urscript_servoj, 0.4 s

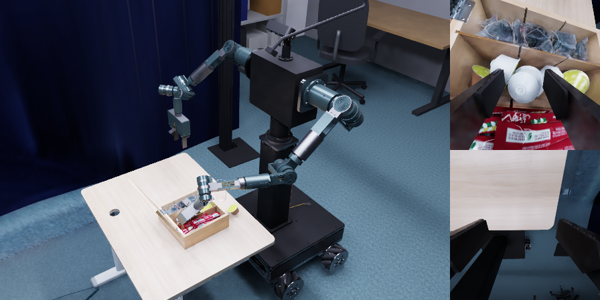R joints -51 64 58 -104 47 121 42, 424 -276 158, 0 0 -100, -1 -100 0, 79. L joints -135 -96 114 -47 -51 81 59, 613 135 79, -6 -62 -78, -97 -15 19, 47. Camera 1211 1300 1300, -46 -68 -56, -83 56 0
servoj([-0.8850, 1.1222, 1.0037, -1.8133, 0.8122, 2.1035, 0.7386]) # right
rq_move(2) # right
servoj([-2.3602, -1.6669, 1.9917, -0.8245, -0.8858, 1.4171, 1.0286]) # left
rq_move(107) # left

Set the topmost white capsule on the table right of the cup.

rq_move(0) # right
servoj([-2.3658, -1.6574, 2.0188, -0.8141, -0.9163, 1.4060, 1.0326]) # left
rq_move(136) # left
